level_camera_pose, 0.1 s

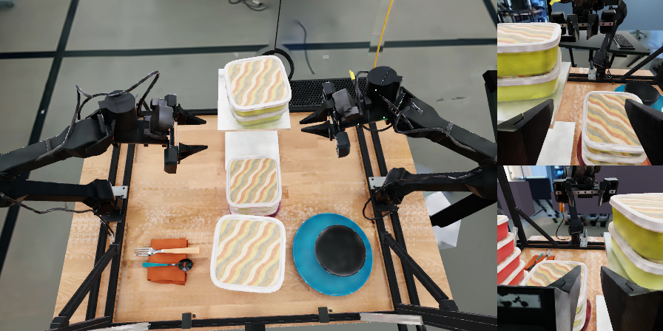R 142 613 363, -96 27 -10, -9 3 100, 17. L -112 608 335, 95 28 10, 11 0 -99, 65. Camera 968, 0 92 38, 100 0 0
R535653341404527490491503600017 L472652334595528510511500401065

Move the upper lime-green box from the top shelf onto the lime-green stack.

R536653344404527489489503599017 L472652337595528512512500401066
